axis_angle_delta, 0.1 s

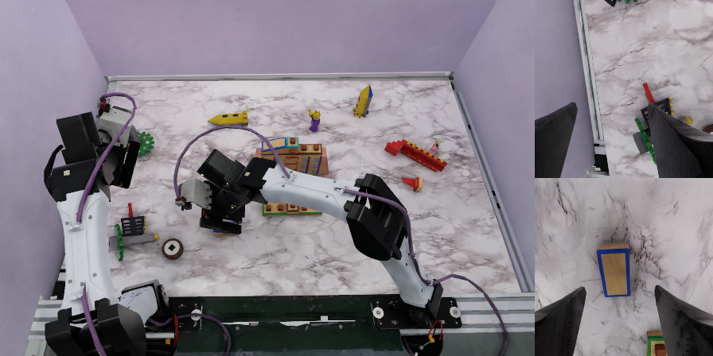R 220 151 64, 1 49 -87, 100 0 1, 64. L 279 396 222, 69 17 -71, -11 -93 -34, 65. Camera -166 52 944, 50 -1 -87, -1 -100 0

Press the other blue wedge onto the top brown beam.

right position: -0.5 0.5 -1.9; rotation: -0.09 0.23 0.97 2.1; gripper: 6.5
left rotation: 0.30 0.74 -0.60 0.1; gripper: 6.5
